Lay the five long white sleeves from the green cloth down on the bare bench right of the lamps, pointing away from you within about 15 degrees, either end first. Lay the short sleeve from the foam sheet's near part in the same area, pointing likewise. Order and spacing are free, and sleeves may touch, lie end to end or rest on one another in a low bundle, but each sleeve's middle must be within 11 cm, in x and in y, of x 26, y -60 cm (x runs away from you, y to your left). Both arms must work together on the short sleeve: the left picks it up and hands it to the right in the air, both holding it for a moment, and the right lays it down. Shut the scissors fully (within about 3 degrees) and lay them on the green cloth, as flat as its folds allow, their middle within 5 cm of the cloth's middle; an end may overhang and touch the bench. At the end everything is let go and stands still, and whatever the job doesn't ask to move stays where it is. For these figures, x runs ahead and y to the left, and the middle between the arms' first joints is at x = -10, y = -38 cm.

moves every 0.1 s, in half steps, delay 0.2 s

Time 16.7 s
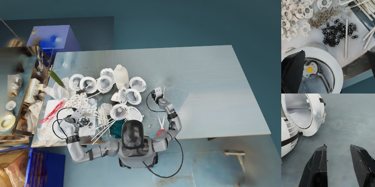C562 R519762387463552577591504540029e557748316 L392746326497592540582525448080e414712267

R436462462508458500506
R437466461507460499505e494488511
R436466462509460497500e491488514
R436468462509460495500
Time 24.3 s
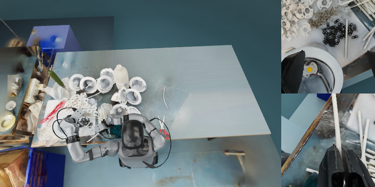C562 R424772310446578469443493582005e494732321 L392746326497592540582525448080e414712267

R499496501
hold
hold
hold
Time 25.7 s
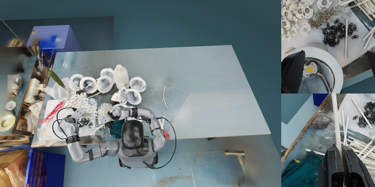C562 R435755322437571468445488583005e508726330 L392746326497592540582525448080e414712267

R543444533497506514496
R547450538498512516496
R552458536498514516496
R556466541498520516496 Le504490499
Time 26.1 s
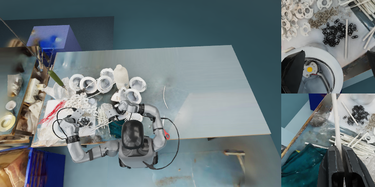C562 R443745329430565471450485585005e518724333 L392746326497592540582525448080e414711267

R557472542498524516496 Le504488499
R560482545498528516496 L503498503
R561486546498532516496 L501496504
R560496542497534517496
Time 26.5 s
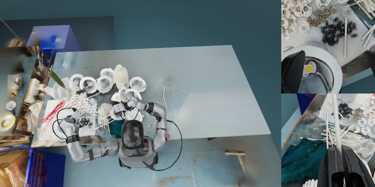C562 R454740337421559481465482592005e531727333 L392746326497592539582525448080e414711267

R563498545497538517496e557546481
R561504544497540517496e553548477 L503510503496496507491
R561506546498544516496 L507518507491496511491
R564508549500546514496 L513526507488494514486
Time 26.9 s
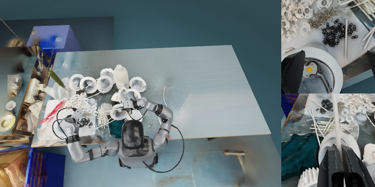C562 R465741345414551498488483598005e542733330 L392746326496592540582526448077e414710268

R561510544498544513496 L511526509490494515490
R561510546498544513496 L510524507488494517486
R561510546498544516496 L508524509488494517490
R564512547498544516496 L508524509488494517486
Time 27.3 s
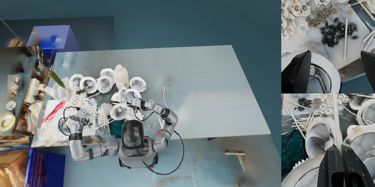C562 R477744354413545522517485597005e551741324 L395751327489594533581528449059e414711270

R566512548500544514496 L505524509488494517490
R566510548498544513496 L506526506488494517488
R566512548498544513496 L503524506488494517492
R567516547497544511496 L501524504487494515490
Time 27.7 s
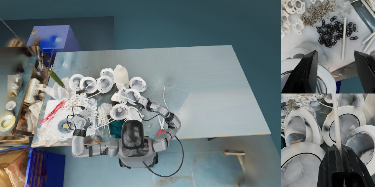C562 R488748362419539544544489589005e556747317 L397757329481595525580530448043e412713275

R567518547497544508496 L499524504488494514493
R567522547496542507496 L499524504487494512491
R567526547491540505496 L499524501488496511494
R567532547490540504496 L497524503487496510494
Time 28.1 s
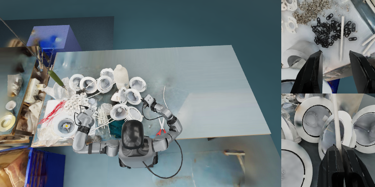C562 R500751370432536563566494575005e558751312 L398763329475596515580529448031e411717281

R567534547489540503496e490522493 L496520501490496510500
R568542542486538500496 L494524503487496510495
R571546542484538498496 L490522498487494510500
R571550540482538495496 L490526496486494508500e504512524
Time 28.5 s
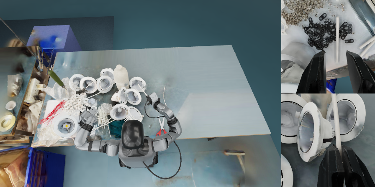C562 R511756378446539575581500558005e557754310 L399768329472596507580527447024e411722287

R567552538480536494496 L490528493484494507500e505506523
R566554537479536493496 L493538487480494505495
R563552537480534491496 L493550479474494505495
R562556535478532491496 L495538489480496505495
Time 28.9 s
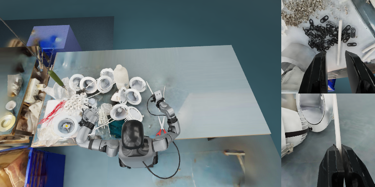C562 R523764385465548580592503539005e555755311 L398773330469595499581525447021e412725291

R562556535476532490496 L493530493483496505500
R556556532478530491496 L494516497490496504500
R549556525480526491496 L496506499496500504500e504490510
R541544519486520491496 L496500501e503484506
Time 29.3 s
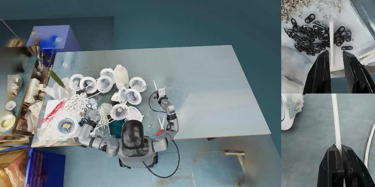C562 R533772391482560578598504519005e553754315 L398779328468594487582520447016e413728294

R524538513492512494496 L499504493
R514534509494506494496 L499510487493500501500
R506530506499504496496 L500504494
R501524504
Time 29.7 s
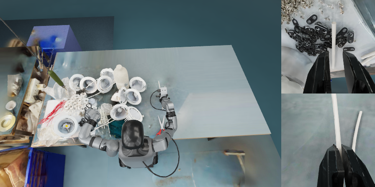C562 R539780393492566575600502509005e551753317 L398779328468594487582521447016e413727295

R499520504500500497496
R501522501
R500522500497500497496
R499518501
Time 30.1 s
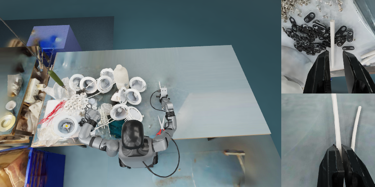C562 R541783394494566575600501507005e550754317 L397779328466593487581522446016e413727295

R500520500497500497496 Le503488503
R500514500 Le503488503
R497510500 L499502496
R494502500 L496506487
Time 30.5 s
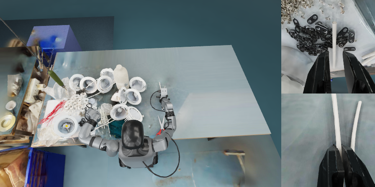C562 R541786394495567574600501506005e550754317 L398778329466594490581523446016e413726295

R494500500
R493500501 L500496503
R493500501
R494498500
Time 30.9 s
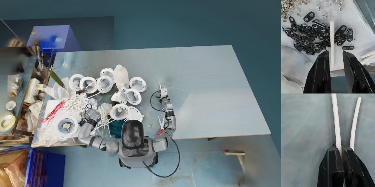C562 R541786394495567574600501506005e550754317 L397779328467593487581522446016e413725295

R494498500
hold
hold
hold
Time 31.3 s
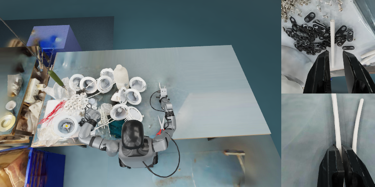C562 R541786394495567574600500507005e549754317 L397779328467593487581522446016e413725295

hold
L494504497
L492506494499500501500
L492506491
L492506494500500503500
L492508491
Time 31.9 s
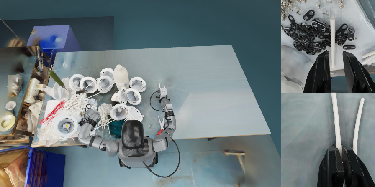C562 R541786394495567574600500507005e549754317 L396779327466593487581522446016e413725295

L492508491500502503500
L492506491
L492506491499502501500
L493506493
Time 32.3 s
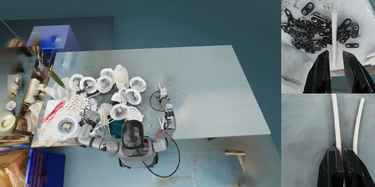C562 R541786394495567574600500507005e549754317 L394781325464592486581523446016e412725294

L492508494499502501500
L492510494
L492510494500500503500
L497512497
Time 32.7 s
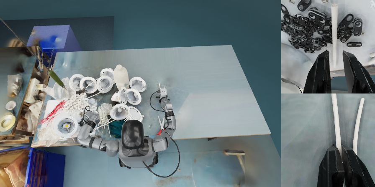C562 R541786394495567574600500507005e549754317 L393782324463592486580523444016e412726293

L499514499
L500514500
L501514501
L500518500
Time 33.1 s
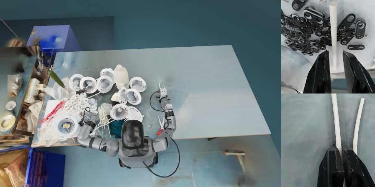C562 R541786394495567574600500507005e549754317 L393784323462592486580524444016e412726293

L500500500
L500500500500500500500
L500500497
hold
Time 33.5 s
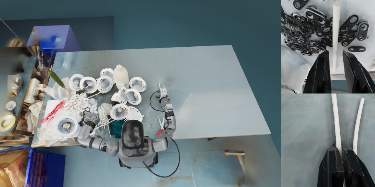C562 R540786394495567574600500507005e549754317 L392784323462592486581525446016e412726293

R500500500500500500520 L501502499500500500484
R500498500500500500520 L501504499499500499484
R500494500500500500515 L501504499499500499495
R500488500
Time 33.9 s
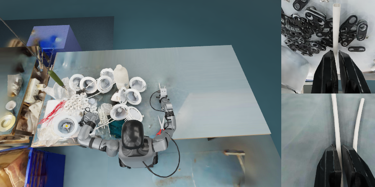C562 R540786394495567574600500507021e549754317 L393784323462592487580525446004e412726293

R501478499 L501492499
R503470497 L501484499
R504454493 L508462509
R504442490 L514446517
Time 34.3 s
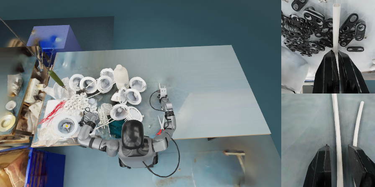C562 R540783394495567574600500507023e550753318 L393784323464592486581523446004e412726293

R503456492 L508460511
R501480496 L500484500497500506497
R503496497 L497500494
R504498499
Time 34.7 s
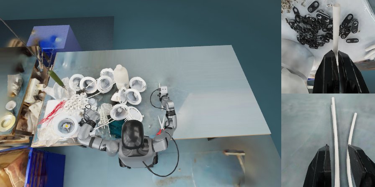C562 R540776393495567574600500507023e550751319 L395777326463592486581524446004e413724294

R504498499
R503498500
hold
hold
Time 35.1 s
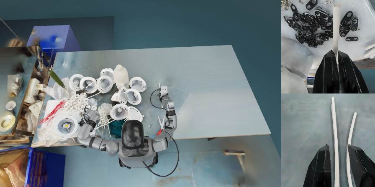C562 R540776393495567574600500507023e550751319 L395777325463592486580524446004e413724294

hold
hold
R476484490506490500500 L501486516508506503497
R452468479510482502500 L501472530517514506497
R436458470514474503500 L501462541522520509497
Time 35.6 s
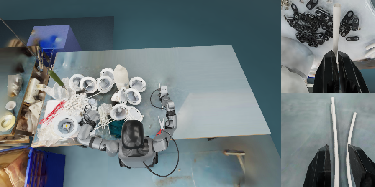C562 R540775393494566575600500508023e551752318 L395777326462592487580525445004e412724293

R433460468514474503500 L499458545524522510497
R426460466515472505500 L502458548524522510497
R427462467514472503500 L502458545524522510497
R429462466514472503500 L502458545524522510497
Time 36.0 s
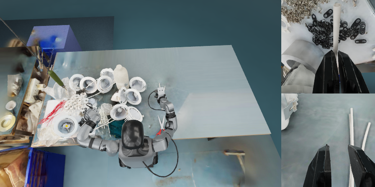C562 R529767388481559579597500523023e551753317 L395770332457590503572536440004e412723292

R429464466514472503500 L502458545524522510497
R429464466514472503500e506498497 L503458547524522510497
R431466466511472503500e507494499 L502454548528526512497
R426470463511470503500 L505450551531530515497
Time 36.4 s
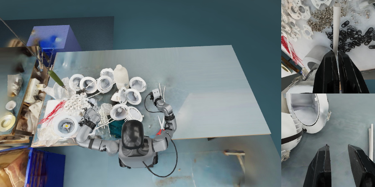C562 R517759383468550580592498539023e551754317 L396764340453586520561548438004e412722290

R426468463511470503500 L508448548532532516497
R427468462513470502500 L512452547532534516497
R424472459508468500500 L512454541532534516497
R425476456507466499500e498482513 L512456538531534518497
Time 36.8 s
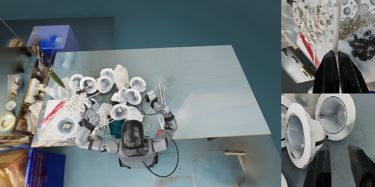C562 R505752378453543577584494554023e551752318 L396756347450575543545565438004e411720287

R427480453506464497500e500478514 L515458536531534518497
R427484450504464496500 L516462534531534518497
R427486450504462496500 L516464531528534518497
R429490449502462493500 L514468529528534518497
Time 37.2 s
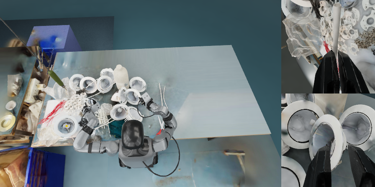C562 R493747370439540569571489569023e550749321 L397748353453559565525580445004e411719281

R432494449500462492500 L516468529529534519497
R432496446499460490500e485470522 L515470524529534519497
R433502445497460489500e484466521 L518472524528534520497
R435504444497460489500 L514470523528534520497
